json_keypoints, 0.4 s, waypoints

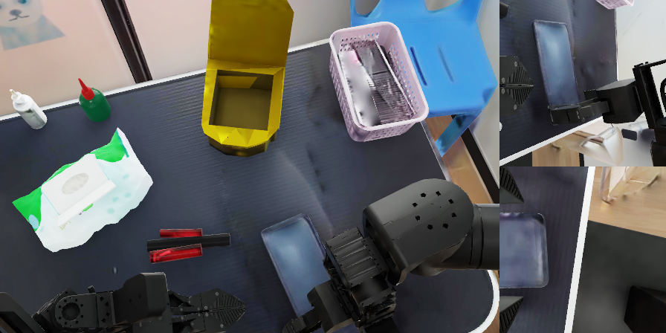R 170 -140 12, -13 -3 -99, -22 97 0, 107. L 212 10 90, 0 -79 -61, -100 1 0, 0. Camera 142 -1 827, 36 -7 -93, -19 -98 0
{"right": {"points": [185.7, -137.3, 131.3, 183.9, -202.4, 12.2, 155.4, -78.5, 12.7]}, "left": {"points": [213.0, 105.0, 163.3, 202.4, 10.2, 89.8, 222.4, 10.1, 89.8]}}

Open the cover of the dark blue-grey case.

{"right": {"points": [185.5, -136.6, 125.8, 180.4, -187.6, 6.8, 158.4, -92.3, 7.1]}, "left": {"points": [212.8, 105.2, 163.3, 202.4, 10.4, 89.8, 222.4, 10.2, 89.8]}}
